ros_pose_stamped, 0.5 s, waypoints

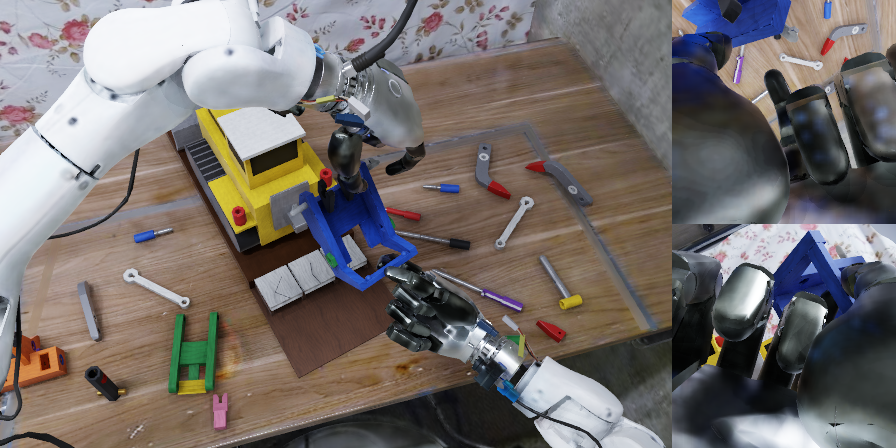R 380 -69 285, 49 48 73, -72 -24 65, 9, tips 55 -145 237, 54 -163 237, 48 -134 149, 70 -130 139, 78 -143 115. L 464 -79 358, 10 2 -99, 34 -94 2, 30, tips -25 137 239, -26 176 239, -7 148 143, 14 148 139, 24 161 123. Camera 64 92 893, 54 -16 -83, -29 -96 0
right_pose: {position: {x: 0.3804, y: -0.0693, z: 0.2854}, orientation: {x: 0.086, y: 0.360, z: 0.783, w: 0.500}}
right_gripper: {position: 0.0086}
right_thumb: {thumb_x: 0.0547, thumb_y: -0.1449, thumb_z: 0.2370}
right_index: {index_x: 0.0544, index_y: -0.1627, index_z: 0.2372}
right_middle: {middle_x: 0.0483, middle_y: -0.1340, middle_z: 0.1491}
right_ring: {ring_x: 0.0702, ring_y: -0.1301, ring_z: 0.1390}
right_little: {little_x: 0.0783, little_y: -0.1429, little_z: 0.1154}
left_pose: {position: {x: 0.4638, y: -0.0789, z: 0.3585}, orientation: {x: 0.984, y: 0.171, z: 0.051, w: 0.001}}
left_gripper: {position: 0.0301}
left_thumb: {thumb_x: -0.0253, thumb_y: 0.1374, thumb_z: 0.2386}
left_index: {index_x: -0.0264, index_y: 0.1759, index_z: 0.2392}
left_middle: {middle_x: -0.0068, middle_y: 0.1475, middle_z: 0.1426}
left_ring: {ring_x: 0.0138, ring_y: 0.1482, ring_z: 0.1391}
left_little: {little_x: 0.0242, little_y: 0.1612, little_z: 0.1227}

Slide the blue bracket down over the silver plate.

right_gripper: {position: 0.0000}
left_pose: {position: {x: 0.4681, y: -0.0792, z: 0.3148}, orientation: {x: 0.984, y: 0.171, z: 0.050, w: 0.008}}
left_gripper: {position: 0.0289}
left_thumb: {thumb_x: -0.0254, thumb_y: 0.1373, thumb_z: 0.2386}
left_index: {index_x: -0.0264, index_y: 0.1760, index_z: 0.2393}
